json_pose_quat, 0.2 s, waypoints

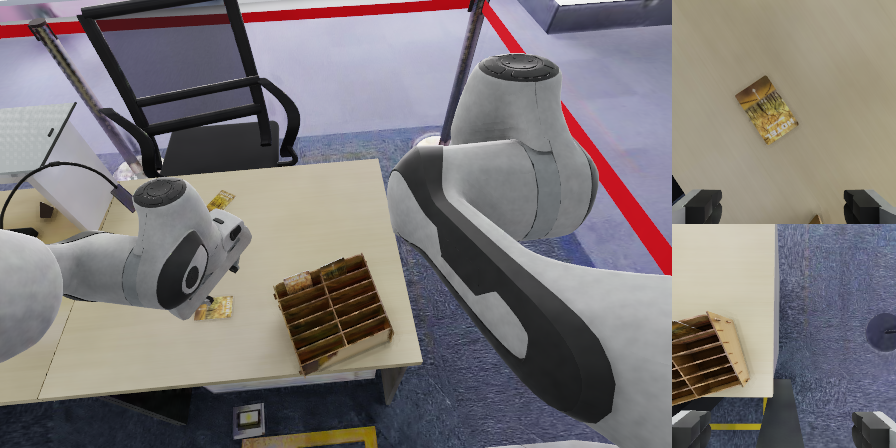R 337 -253 309, 1 -2 -100, 0 -100 2, 78. L 383 166 139, 1 1 -100, 83 -55 1, 67. Camera 34 -61 777, 59 -2 -81, -9 -100 -4
{"right": {"position": [0.337, -0.253, 0.309], "rotation": [0.008, 1.000, 0.002, 0.006], "gripper": 0.078}, "left": {"position": [0.383, 0.166, 0.139], "rotation": [0.000, 0.882, 0.472, 0.007], "gripper": 0.067}}

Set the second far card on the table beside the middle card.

{"left": {"position": [0.378, 0.122, 0.168], "rotation": [0.002, 0.930, 0.368, 0.000]}}
